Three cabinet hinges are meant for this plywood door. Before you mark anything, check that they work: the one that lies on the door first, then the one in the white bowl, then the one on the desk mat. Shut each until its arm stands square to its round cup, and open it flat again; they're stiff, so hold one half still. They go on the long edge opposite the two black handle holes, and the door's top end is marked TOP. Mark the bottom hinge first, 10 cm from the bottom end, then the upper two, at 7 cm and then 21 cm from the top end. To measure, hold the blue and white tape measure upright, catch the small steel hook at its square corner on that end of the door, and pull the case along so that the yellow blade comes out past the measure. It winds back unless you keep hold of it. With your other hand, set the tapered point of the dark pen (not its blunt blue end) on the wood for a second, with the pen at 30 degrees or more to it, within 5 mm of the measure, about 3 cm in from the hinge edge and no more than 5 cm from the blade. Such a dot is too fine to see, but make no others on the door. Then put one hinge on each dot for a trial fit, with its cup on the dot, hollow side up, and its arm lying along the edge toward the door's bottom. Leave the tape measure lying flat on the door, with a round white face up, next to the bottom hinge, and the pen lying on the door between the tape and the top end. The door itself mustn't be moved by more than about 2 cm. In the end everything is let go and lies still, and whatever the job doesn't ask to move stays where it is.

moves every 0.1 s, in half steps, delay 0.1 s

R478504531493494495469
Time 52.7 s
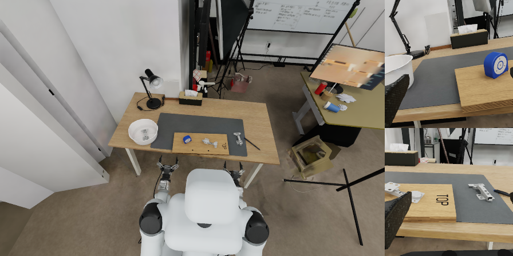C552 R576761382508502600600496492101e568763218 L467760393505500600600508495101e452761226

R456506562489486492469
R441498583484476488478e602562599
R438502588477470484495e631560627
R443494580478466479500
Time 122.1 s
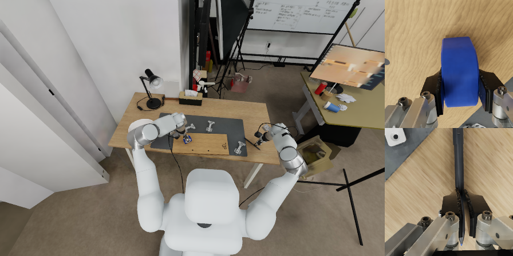C552 R637792431483596521577500563008e628683335 L498783439527596510456503590030e441662362

R498500499500500500493 L492500504500498500472
R498502499500500500493 L495500504500498500471
L495500504
L495500504
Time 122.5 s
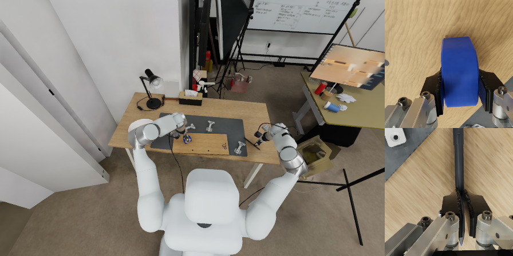C552 R637792431483596521577500563008e628683335 L498783439527596510456503590030e442661362

L495500504
hold
hold
hold
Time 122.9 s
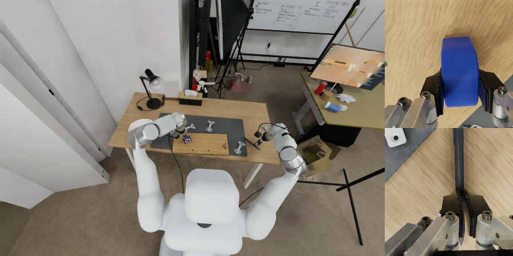C552 R637792431483596521577500563008e628683335 L497783439527596510455503589030e442661361

hold
L500480500
L500460500500496500490
L497456505500484500490
L498466503498474499490
R500498500 L496484499497464498490e511474491
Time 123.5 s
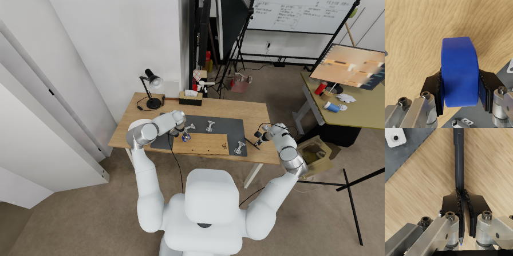C552 R637792431483596521577500563008e628683335 L495776441525596513444504583030e442658360

L493494500497458498490e519474491
R498484499 L483502500496460502490
R498470499 L484502498496460502490
R479460502506496499493 L490500498496460499490
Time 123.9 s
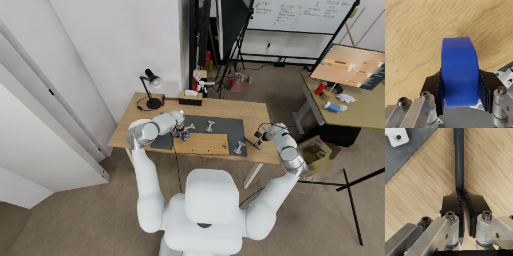C552 R637790430483596520577500563008e629681333 L492776442521596518420506560030e444655359

R462458502511492495493 L494498498496460499490e528480495
R425468496515484493493 L492500501496460499490e535480495
R400476493520478492493 L485500504498460503490
R379484488522476493493 L479500505496458502490
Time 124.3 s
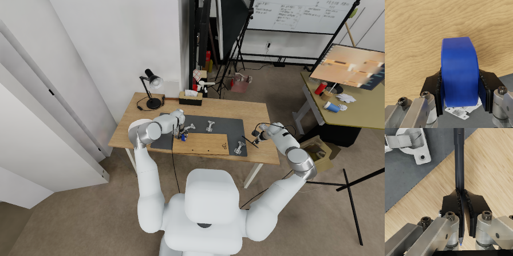C552 R626784430487595530571488569008e632674326 L489776442516596521405509531030e447652358

R373484489525476493493 L485498504497458500490
R367484487527476497493 L483498510497456500490
R367484487526478501493 L483496510497454500490e489512505
R370484487528480502493 L482496512499454502490e477520508
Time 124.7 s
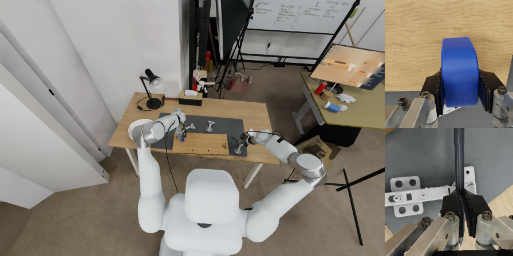C552 R602782429485588545559471575008e637671319 L485776443508597522400509497030e450652359

R369484488528480505493 L494500505495454497490
R368486485527482510493 L495500507497454498490
R371488485529486511493e516538494 L488498511497454500490e486524510
R372490483527488514493e513546502 L485498507496454499490e478530511
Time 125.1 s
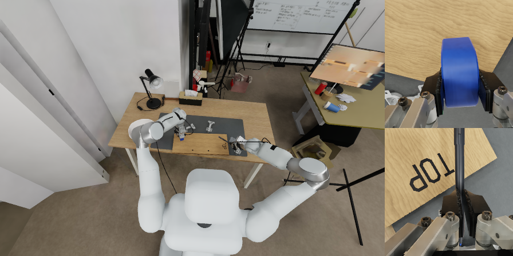C552 R577778428476575562552456573008e639674317 L481777443501598520408509463030e448656360

R369490484525488517493 L494500508496452495490
R373488486526492518493 L494498508497454498490
R374490484524494522493 L489498509497454500490
R373494482520496524493e485560538 L489498509496454499490e491532513
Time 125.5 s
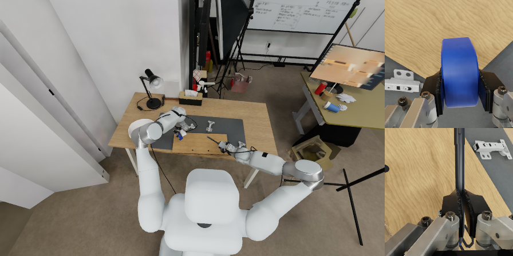C552 R551775426464557573555450567008e638683321 L478777444496599517427509432030e446661363

R377492487518498523493e479570544 L490498507496454499490e486536512
R376492486516500526493 L494500508498452496490
R374490487515502528493 L494500508497454498490
R376492486512504528493 L490498507496454499490
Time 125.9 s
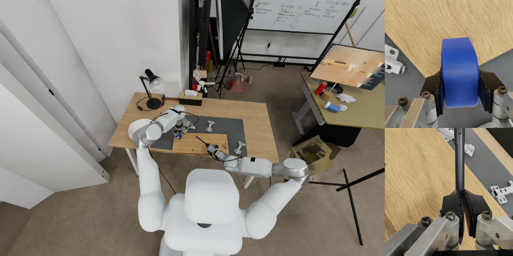C552 R526772424456539581565451559008e632697331 L475777444491599511455506411030e446666365

R377492487512506528493e442590554 L489498509497452498490
R380492489508510530493e434602549 L489498509497454498490e500530510
R382496490502512531493 L489500509496456499490e500532510
R391492492503510527493 L497500508498468499490
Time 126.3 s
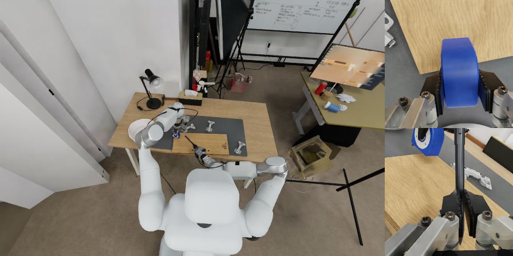C552 R502770421455524586578463551008e619713342 L472777445489599504489503401030e447671366

R406492495503510524493 L500498507501480498490
R451498500501506513493e459550510 L504496501500492497490
R484500501e491526496 L504498501
R507500507 L504498501
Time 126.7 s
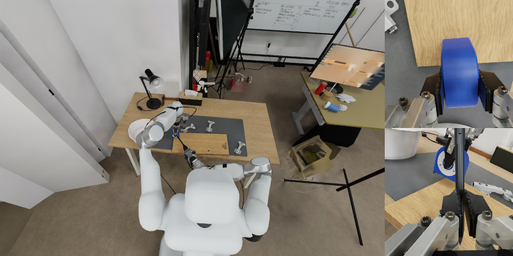C552 R490769420456519588583470547008e608723346 L472777446490599503497503400030e447673367

R501498506 L506498499
L506498499
L506498499
L504498498
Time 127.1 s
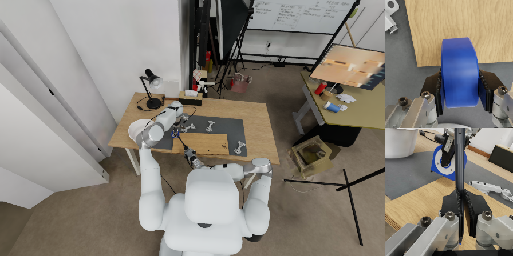C552 R490769420457519588583470547008e609724346 L472777446490599503497503400030e447673367

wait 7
L501510496
L499520492
L499526487497500500490
L499530484
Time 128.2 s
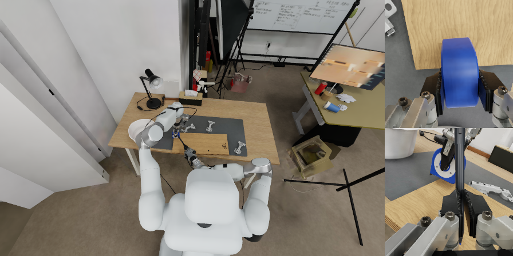C552 R490769421457519588583470547008e609724346 L472779445490599503497503400030e447673367

L504524488
L507516493
L517508497
L527504497
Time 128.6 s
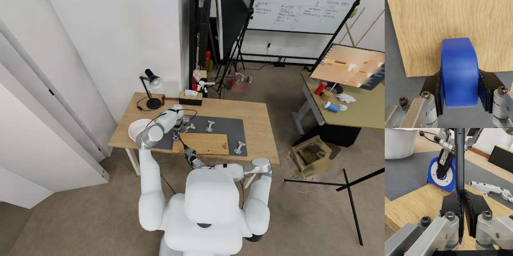C552 R490769421457519588583470547008e608724346 L474782443490599502498502400030e448675368

L546504498
L557504499
L577502498
L586500500
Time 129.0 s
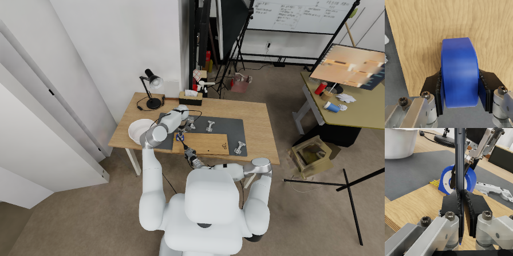C552 R490769421457519588583470547008e608724346 L485783442489599502497502400030e454676369

L593500500
L590500500
R501500513502504501493 L585500501
R500500527504506505493 L583500500e559536503
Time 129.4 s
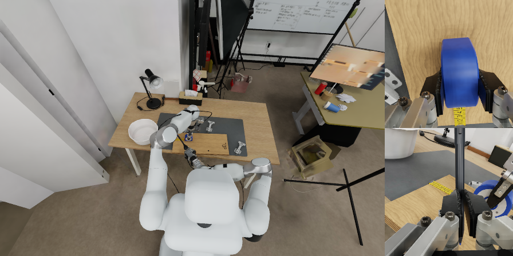C552 R490769422457518589584471546008e607725347 L503782441489599502497501400030e465679370

R501500564506516509493 L560502501e535540505
R502502597509524511493 L542502503
R501500616512528514493e428562505 L519502504
R509504626512530514493e420568500 L512502501
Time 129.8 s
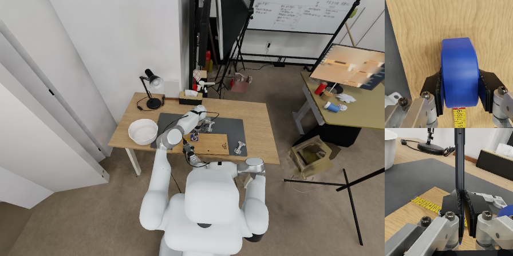C552 R489767439468508595591475533008e596731349 L512782441489599502497502400030e471684370

R511508616511528512493 L502504501
R511506603510526510493 L500504503
R510506559504516505493 L500504503
R511506520502506501493e487516494 L500504503
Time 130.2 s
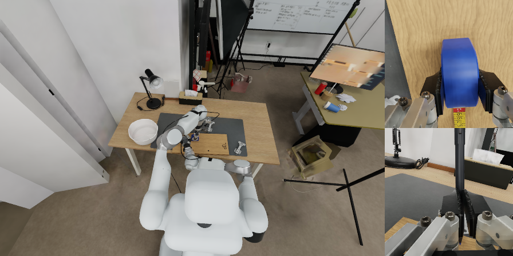C552 R489767458483500599597482516008e583739349 L512782441489599502497502400030e471684370

R508506503e503512492
R504510498
R503504500
hold
